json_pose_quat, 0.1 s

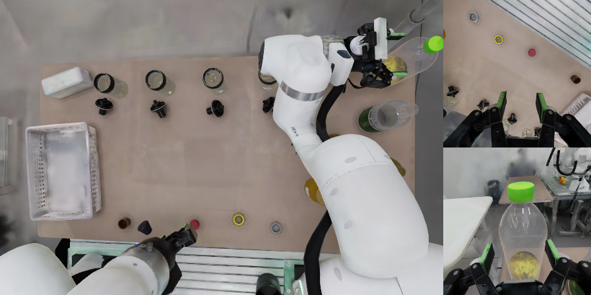R 675 -545 147, 4 -97 -22, -100 -4 0, 82. L 263 -24 264, 2 -1 -100, -48 88 -2, 49. Camera 449 -206 852, 1 14 -99, 0 -99 -14
{"right": {"position": [0.675, -0.545, 0.147], "rotation": [0.433, 0.565, -0.541, 0.448], "gripper": 0.082}, "left": {"position": [0.263, -0.024, 0.264], "rotation": [0.007, -0.247, 0.969, -0.007], "gripper": 0.049}}

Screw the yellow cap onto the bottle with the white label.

{"right": {"position": [0.675, -0.528, 0.152], "rotation": [0.434, 0.565, -0.542, 0.446]}, "left": {"position": [0.261, -0.037, 0.242], "rotation": [0.007, -0.281, 0.960, -0.007]}}
